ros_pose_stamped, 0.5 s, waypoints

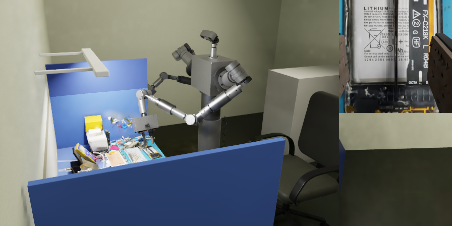R 367 -443 120, 78 0 -63, -2 -100 -2, 78. L 449 158 51, -5 39 -92, 99 14 0, 40. Camera 896 1738 838, -32 -88 -34, -94 34 0
right_pose: {position: {x: 0.3665, y: -0.4433, z: 0.1201}, orientation: {x: -0.902, y: 0.012, z: -0.431, w: 0.007}}
right_gripper: {position: 0.0778}
left_pose: {position: {x: 0.4492, y: 0.1579, z: 0.0510}, orientation: {x: -0.642, y: -0.740, z: -0.135, w: 0.152}}
left_gripper: {position: 0.0398}

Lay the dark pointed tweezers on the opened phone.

right_pose: {position: {x: 0.3665, y: -0.4435, z: 0.1199}, orientation: {x: -0.902, y: 0.013, z: -0.431, w: 0.007}}
left_pose: {position: {x: 0.4437, y: 0.1932, z: 0.1510}, orientation: {x: -0.640, y: -0.741, z: -0.139, w: 0.149}}
left_gripper: {position: 0.0392}
